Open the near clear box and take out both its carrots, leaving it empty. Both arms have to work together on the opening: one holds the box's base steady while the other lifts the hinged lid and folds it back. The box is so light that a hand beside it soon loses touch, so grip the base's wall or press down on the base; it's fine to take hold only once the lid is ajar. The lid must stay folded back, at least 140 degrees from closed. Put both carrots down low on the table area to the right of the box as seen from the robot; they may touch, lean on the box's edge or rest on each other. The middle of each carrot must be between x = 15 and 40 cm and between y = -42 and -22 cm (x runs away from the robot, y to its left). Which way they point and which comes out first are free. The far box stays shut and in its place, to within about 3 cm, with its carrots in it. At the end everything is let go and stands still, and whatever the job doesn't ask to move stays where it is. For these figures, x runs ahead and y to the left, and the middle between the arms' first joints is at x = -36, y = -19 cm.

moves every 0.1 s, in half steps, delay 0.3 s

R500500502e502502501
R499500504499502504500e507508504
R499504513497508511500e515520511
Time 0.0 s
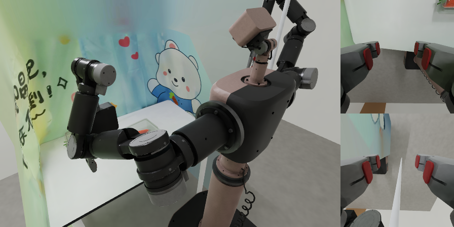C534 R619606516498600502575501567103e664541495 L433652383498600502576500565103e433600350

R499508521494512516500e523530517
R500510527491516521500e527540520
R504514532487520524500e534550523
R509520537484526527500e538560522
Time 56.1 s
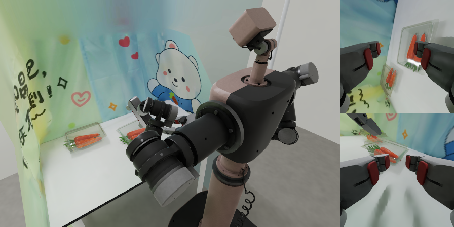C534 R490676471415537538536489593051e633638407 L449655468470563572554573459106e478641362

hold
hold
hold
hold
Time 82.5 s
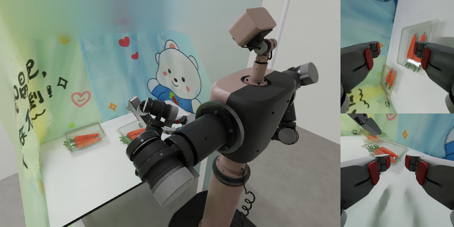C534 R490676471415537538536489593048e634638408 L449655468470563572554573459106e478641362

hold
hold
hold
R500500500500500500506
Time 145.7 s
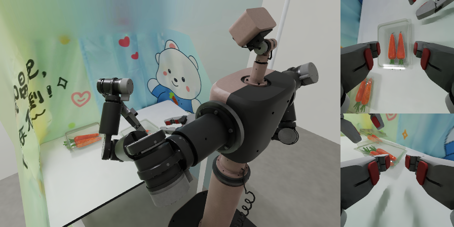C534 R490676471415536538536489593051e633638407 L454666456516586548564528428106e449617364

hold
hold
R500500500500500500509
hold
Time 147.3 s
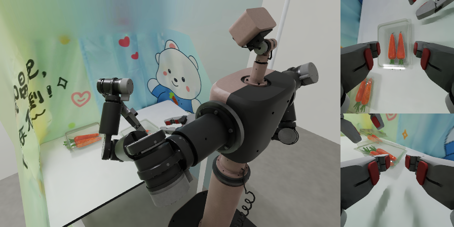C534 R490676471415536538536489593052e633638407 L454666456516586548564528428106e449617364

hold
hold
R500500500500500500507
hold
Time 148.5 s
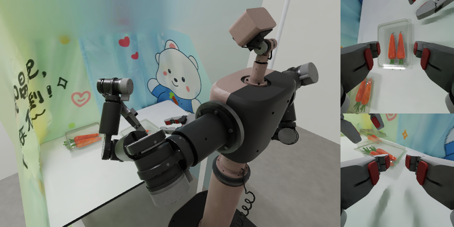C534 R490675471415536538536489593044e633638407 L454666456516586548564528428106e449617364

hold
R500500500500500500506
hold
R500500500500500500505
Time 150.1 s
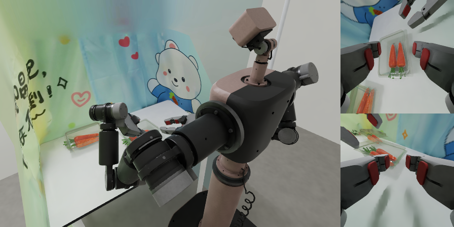C534 R490675471415536538536489593049e633638407 L461666454527567569555548432097e455637345

L520534479539508509494
R500502500500500500508 L512536483536506512495
L506542482532504513494
L496540491528504514495
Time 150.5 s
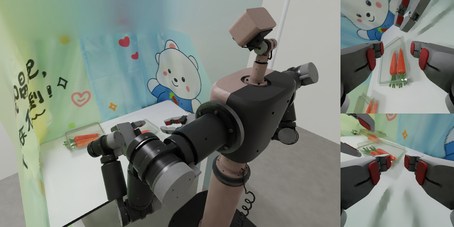C534 R490675471415536538536489593053e633638407 L468670451532542585543573448089e470650323

R500500500500500500505 L489542497523504511500
L483530506516504506500
R500500500500500500505 L478520511508504500500
L481510515504502499505
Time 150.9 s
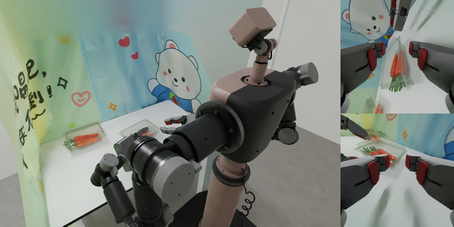C534 R490675471415536538536489593046e633638407 L468678449533525591533587464075e477652315

L481506517
R500500500500500500507 L487500513
L490494511500500500508
L494488508
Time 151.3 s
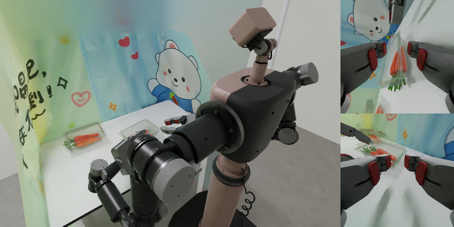C534 R490675471415536538536489593049e633638407 L464682451533522592532589467067e474651317

R500500500500500500507 L495482505
L497480503500500500507
L499480502
L497478503
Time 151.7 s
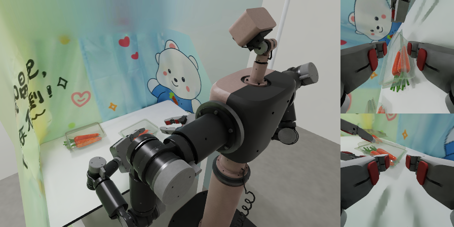C534 R490675471415536538536489593050e633638407 L462679453533522592533589467070e472651319

L497478503500502502507
R500500500500500500505 L497478503
L497476505500500500505
L495474505
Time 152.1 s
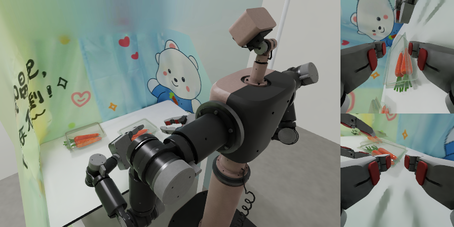C534 R490675471415536538536489593053e633638407 L461674454534522592532589467065e471651319

R500500500500500500509 L495472505
L492470508500500502508
L490468511
L495480505
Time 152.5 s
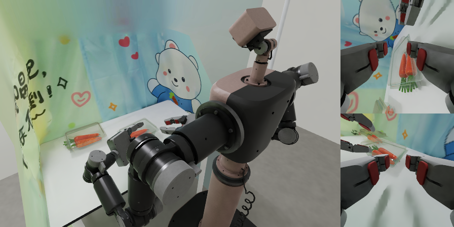C534 R490675471415536538536489593047e633638407 L460669455534522592532589467073e469650320

L498494500502500500508
R500500500500500500507
hold
L500500500500500500507
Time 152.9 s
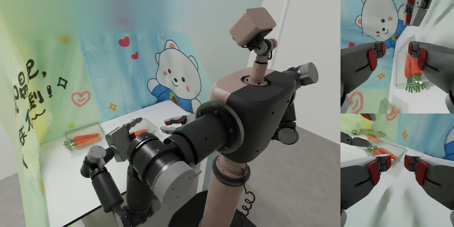C534 R490675471415536538536489593053e633638407 L459665456533521592531589468068e468649321

R500500500500500500508
hold
hold
R500500500500500500505
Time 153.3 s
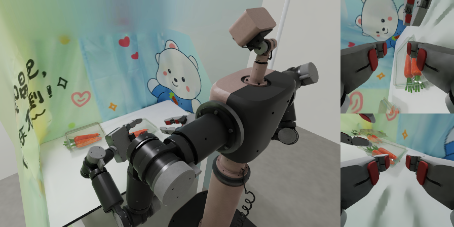C534 R490676471415536538536489593048e633638407 L459665456533521592532589468072e468649321

L500500500500500500507
hold
hold
L500500500500500500508
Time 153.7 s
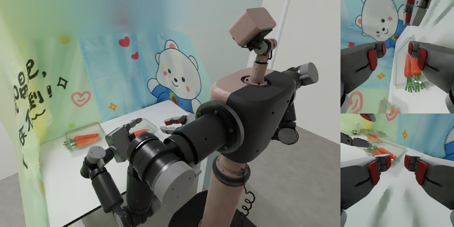C534 R490676471415536538536489593052e633638407 L459665456533521592532589468072e468649321

R500500500500500500507
hold
L500500500500500500509
R500500500500500500508
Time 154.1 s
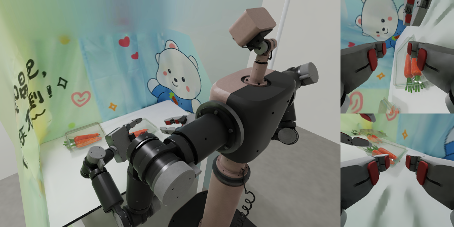C534 R490676471415536538536489593050e633638407 L459665456533521592532589468063e468649321

hold
L500500500500500500508
R500500500500500500505
hold
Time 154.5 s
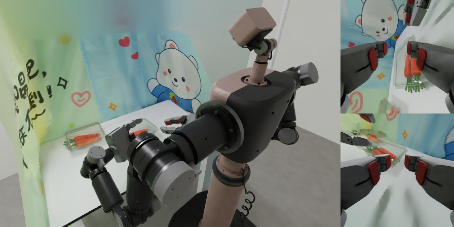C534 R490676471415536538536489593049e633638407 L459665456533521592532589468074e468649321

R500500500500500500506 L500500500500500500508
hold
hold
R500500500500500500508
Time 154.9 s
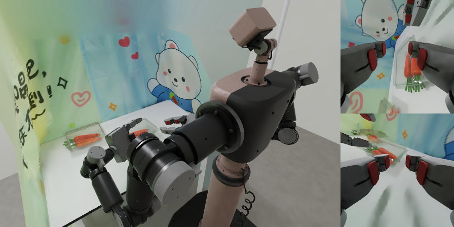C534 R490676471415536538536489593052e633638407 L459665456533521592532589468070e468649321

hold
L500500500500500500505
R500500500500500500506
hold
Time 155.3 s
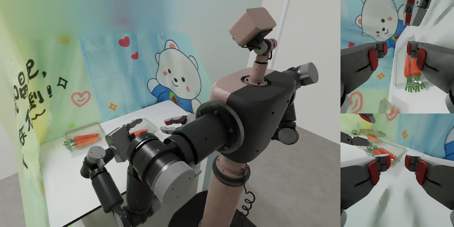C534 R490676471415536538536489593048e633638407 L459665456533521592532589468069e468649321

R500500500500500500505 L500500500500500500508
hold
hold
R500500500500500500507 L500500500500500500509
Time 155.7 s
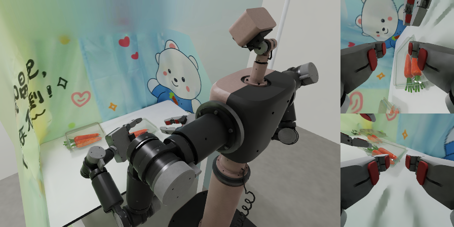C534 R490676471415536538536489593051e633638407 L459665456533521592532589468070e468649321

hold
hold
R500500500500500500506 L500500500500500500507
hold
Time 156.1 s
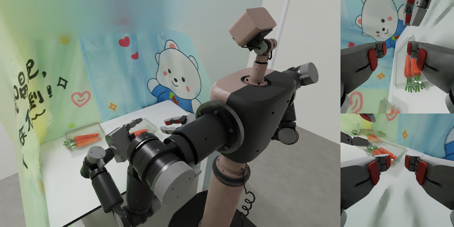C534 R490676471415536538536489593048e633638407 L459665456533521592532589468068e468649321

R500500500500500500505
hold
hold
R500500500500500500508 L500500500500500500506
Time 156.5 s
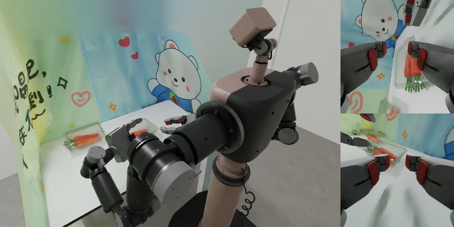C534 R490676471415536538536489593052e633638407 L459665456533521592532589468072e468649321

hold
hold
R500500500500500500506 L500500500500500500509
hold
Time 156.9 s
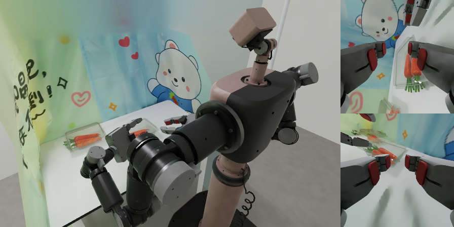C534 R490676471415536538536489593048e633638407 L459665456533521592532589468063e468649321

hold
L500500500500500500509
hold
R500500500500500500507
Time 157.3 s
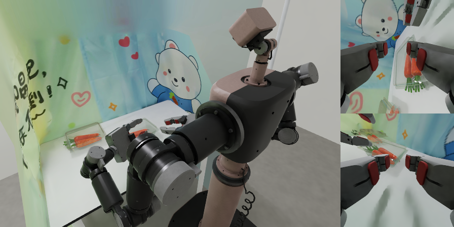C534 R490676471415536538536489593052e633638407 L459665456533521592532589468068e468649321

L500500500500500500509
hold
R500500500500500500508
L500500500500500500507
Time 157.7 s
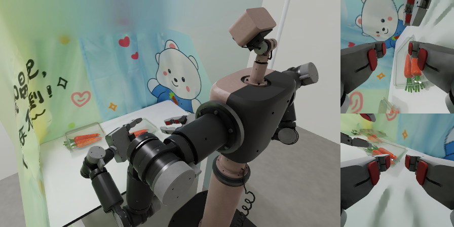C534 R490676471415536538536489593045e633638407 L459665456533521592532589468068e468649321

hold
L500500500500500500505
hold
R500500500500500500507
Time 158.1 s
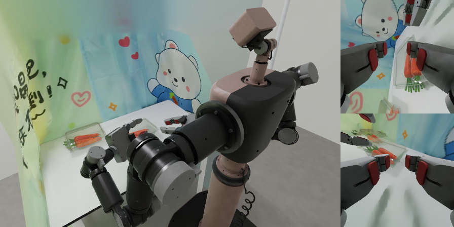C534 R490676471415536538536489593051e633638407 L459665456533521592532589468068e468649321

L500500500500500500506
hold
R500500500500500500507
L500500500500500500509
